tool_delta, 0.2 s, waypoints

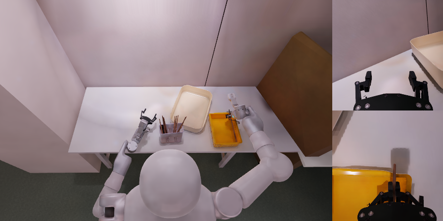R 453 1131 683, 10 88 46, 98 -16 10, 4. L -106 1068 666, 39 -8 92, 90 26 -36, 69. Camera 1206, 0 84 54, 100 0 0

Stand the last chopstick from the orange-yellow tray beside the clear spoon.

R523505474500503501496
